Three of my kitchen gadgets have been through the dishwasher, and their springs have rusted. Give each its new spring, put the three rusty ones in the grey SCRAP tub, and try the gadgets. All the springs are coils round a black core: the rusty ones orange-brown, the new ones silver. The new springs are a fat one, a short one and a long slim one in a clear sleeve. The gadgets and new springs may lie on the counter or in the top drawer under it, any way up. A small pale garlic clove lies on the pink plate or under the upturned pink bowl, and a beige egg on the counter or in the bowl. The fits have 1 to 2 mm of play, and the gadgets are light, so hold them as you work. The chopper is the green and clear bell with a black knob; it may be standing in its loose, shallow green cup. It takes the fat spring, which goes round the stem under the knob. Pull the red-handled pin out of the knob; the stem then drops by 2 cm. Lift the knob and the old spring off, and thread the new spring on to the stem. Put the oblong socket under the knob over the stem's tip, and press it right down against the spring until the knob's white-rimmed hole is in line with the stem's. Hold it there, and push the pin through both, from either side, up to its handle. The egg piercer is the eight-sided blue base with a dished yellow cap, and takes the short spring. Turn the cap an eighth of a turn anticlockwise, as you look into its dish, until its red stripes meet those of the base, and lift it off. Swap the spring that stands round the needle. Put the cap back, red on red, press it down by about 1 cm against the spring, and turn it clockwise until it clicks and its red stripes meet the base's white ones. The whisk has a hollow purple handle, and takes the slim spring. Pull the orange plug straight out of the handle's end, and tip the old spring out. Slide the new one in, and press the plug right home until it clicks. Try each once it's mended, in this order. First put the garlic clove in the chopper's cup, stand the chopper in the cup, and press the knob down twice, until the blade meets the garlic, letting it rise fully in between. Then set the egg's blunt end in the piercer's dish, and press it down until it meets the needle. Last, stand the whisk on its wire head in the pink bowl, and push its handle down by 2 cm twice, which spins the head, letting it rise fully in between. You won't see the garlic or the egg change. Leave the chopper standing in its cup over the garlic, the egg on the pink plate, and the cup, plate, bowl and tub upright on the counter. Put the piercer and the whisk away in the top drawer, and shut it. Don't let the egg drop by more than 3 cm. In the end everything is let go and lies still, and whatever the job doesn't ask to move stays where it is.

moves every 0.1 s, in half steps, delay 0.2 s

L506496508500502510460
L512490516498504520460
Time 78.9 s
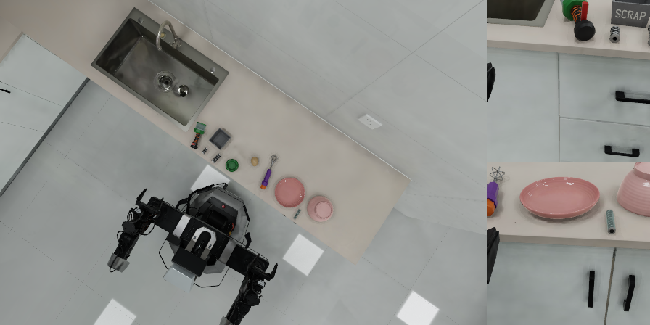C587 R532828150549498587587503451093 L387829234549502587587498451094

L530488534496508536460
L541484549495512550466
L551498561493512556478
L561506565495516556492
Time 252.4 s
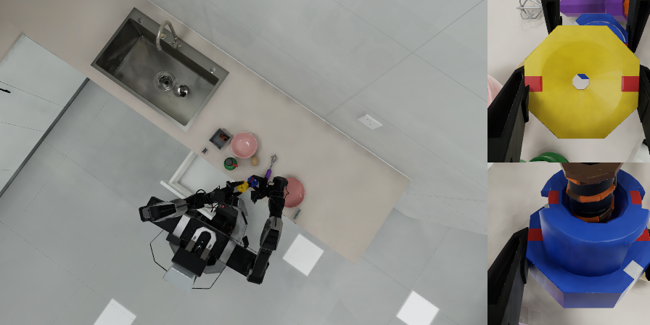C587 R513857248433560543502443582058 L499836242583548529497556417052

L377488548492476534490
L375490540494476534490
L380494535492476530490
L384498533490474528490
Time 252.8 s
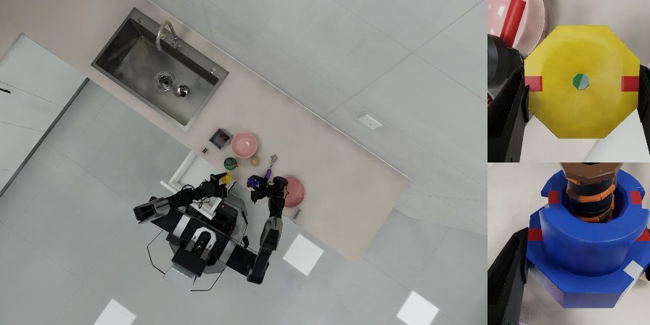C587 R513857248433560543502443582058 L477832252565565539499553415052

L413520559482466516490
L445538581476458504490
L461562604472452498490
L465576610470450498490
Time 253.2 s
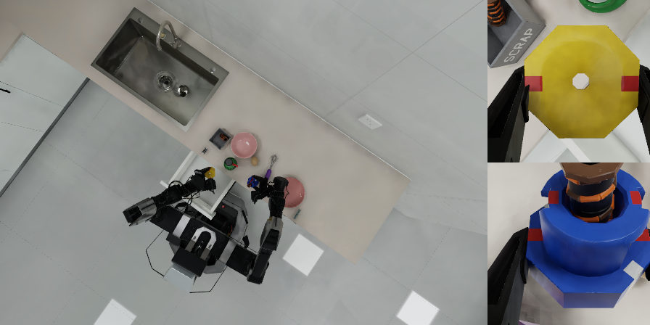C587 R513857248433560544503443582058 L459830261549575545511545412052

L459578611472450496490
L455578607472450492490
L445580603472450492490
L439578601474452492490
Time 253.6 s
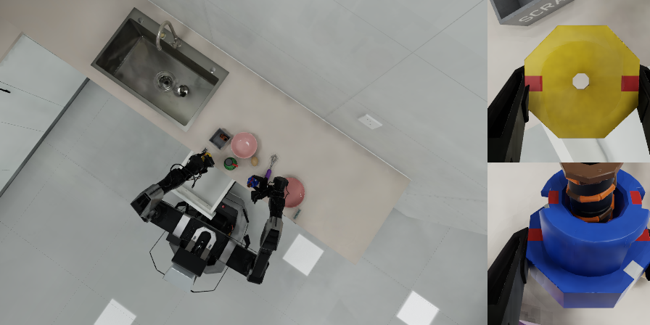C587 R513857248433560544503443582058 L453841282540580545544527414052

L433578595476452490490
L429580589476454490490
L441580563480466494490
L453578541486476498490
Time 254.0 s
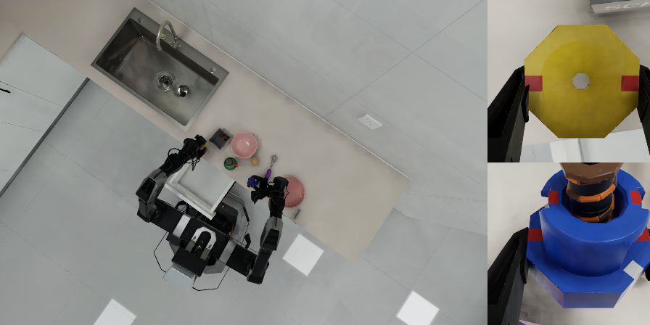C587 R513857248433560544503443582058 L443853302534583544571508430052

L474566514490488500490
L486554500492496502490
L490538494494498504490
L490528494494498504490
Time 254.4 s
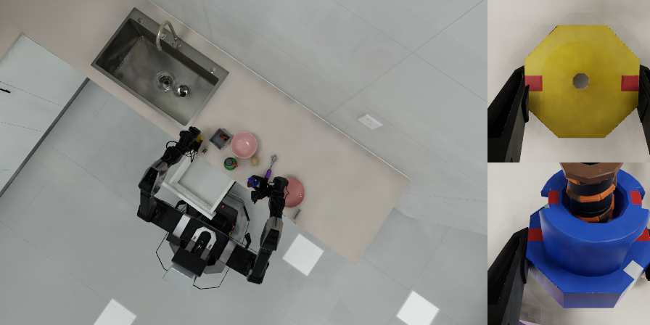C587 R513857248433560544503443582058 L437863310531584544580501441052

L492520492494498504490
L492518494494498504490
L492518494494498504490
L490518492494498504490
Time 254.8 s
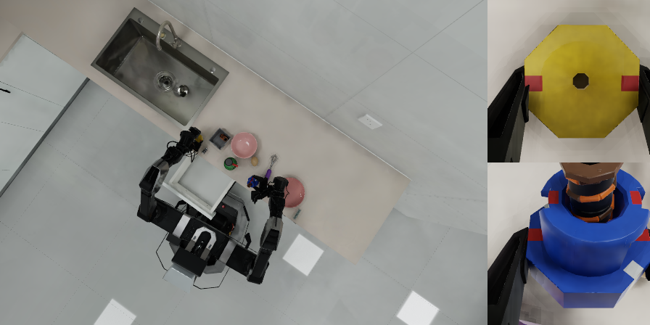C587 R513857248433560544503443582058 L437865310531584544581501441052

L490516492
L490516492
L492518494496498504523
L492518494494498504523
L490518494494500504519
L490518492494500504500
L490518492494498504500
